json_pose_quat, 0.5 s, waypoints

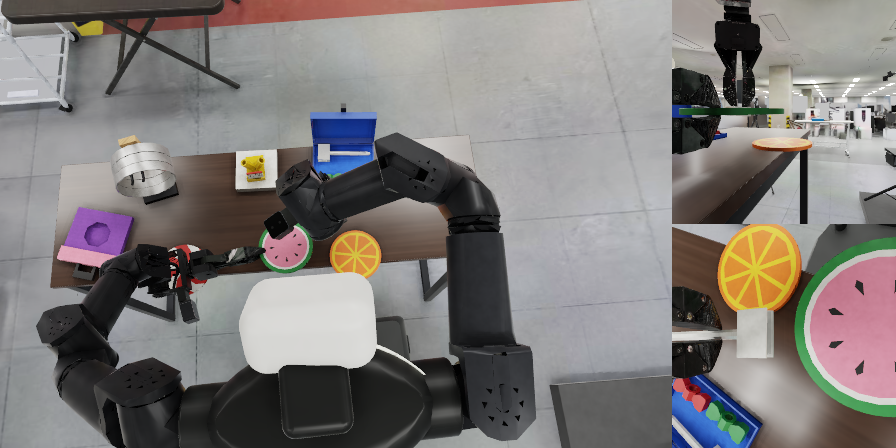R 423 -68 100, 11 -24 -96, 91 41 0, 10. L 353 131 92, 13 -99 0, 0 0 -100, 7. Camera 38 -32 1269, 30 -2 -95, -11 -99 -1
{"right": {"position": [0.423, -0.068, 0.100], "rotation": [0.111, 0.538, 0.832, -0.075], "gripper": 0.010}, "left": {"position": [0.353, 0.131, 0.092], "rotation": [0.046, -0.049, 0.706, -0.705], "gripper": 0.007}}

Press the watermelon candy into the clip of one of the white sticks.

{"right": {"rotation": [0.111, 0.538, 0.832, -0.074], "gripper": 0.000}, "left": {"position": [0.359, 0.124, 0.092], "rotation": [0.027, -0.029, 0.707, -0.707], "gripper": 0.000}}
